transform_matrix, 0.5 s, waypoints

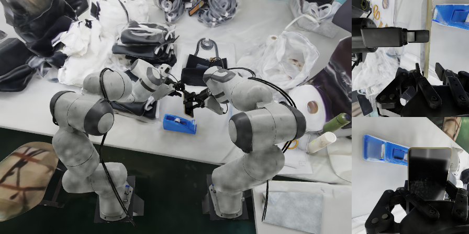R 438 -109 191, 0 71 -71, 0 71 71, 77. L 502 -77 218, -1 -70 -71, 0 71 -70, 38. Camera -186 -25 1231, 47 -1 -88, -2 -100 0
right matrix: -1.000 -0.004 -0.004 0.438 -0.006 0.707 0.708 -0.109 0.000 0.708 -0.707 0.191; gripper: 0.077
left matrix: -1.000 -0.004 -0.012 0.502 0.006 0.715 -0.700 -0.077 0.012 -0.700 -0.714 0.218; gripper: 0.038

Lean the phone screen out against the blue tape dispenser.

right matrix: -1.000 -0.003 -0.004 0.438 -0.005 0.706 0.708 -0.109 0.001 0.708 -0.706 0.190; gripper: 0.037
left matrix: -1.000 -0.008 0.004 0.504 -0.008 0.710 -0.704 -0.080 0.002 -0.704 -0.710 0.217
